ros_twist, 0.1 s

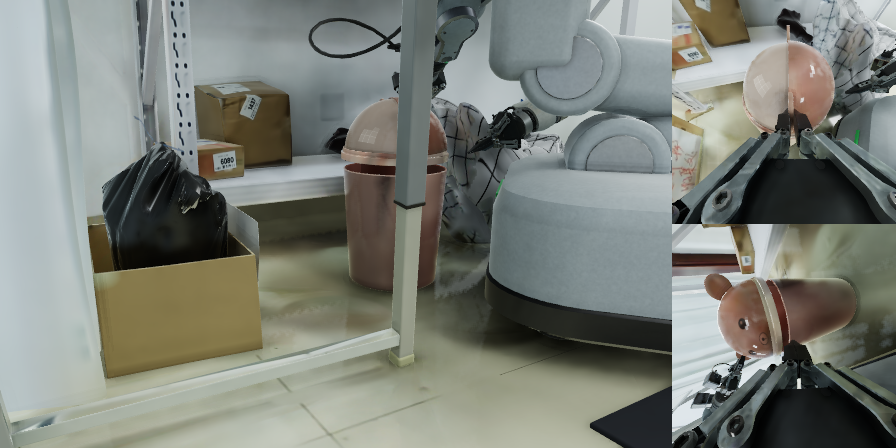R 110 -153 275, 71 57 -41, -38 -19 -91, 0. L 212 45 362, 34 -74 -58, -88 -47 8, 6. Camera -10 1095 415, 32 -92 -24, -94 -33 0

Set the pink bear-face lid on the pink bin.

right_twist: {linear: {x: 0.000, y: 0.000, z: 0.000}, angular: {x: 0.00, y: 0.00, z: 0.00}}
right_gripper: {position: 0.000}
left_twist: {linear: {x: -0.002, y: -0.002, z: -0.020}, angular: {x: 0.00, y: 0.00, z: 0.00}}
left_gripper: {position: 0.000}
